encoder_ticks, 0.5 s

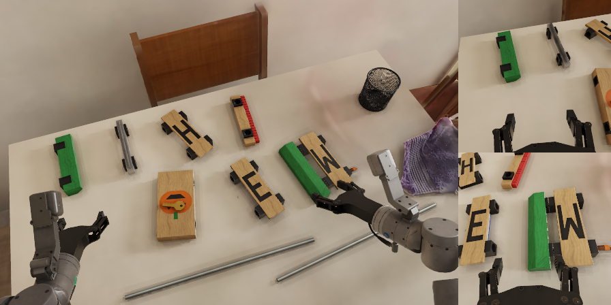R joints -28 8 28 -121 9 43 38, 378 -313 75, 80 26 -54, 18 -96 -20, 72. L joints 5 22 4 -124 -35 60 16, 472 217 120, 81 -13 -58, -15 -99 1, 72. Camera 121 20 811, 50 -18 -85, -33 -94 0
1730,2143,2364,672,2149,2543,2483,72,2109,2295,2094,634,1647,2725,2235,72

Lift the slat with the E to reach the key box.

1865,2081,2079,657,1971,2668,2285,72,2109,2295,2094,634,1647,2725,2235,72
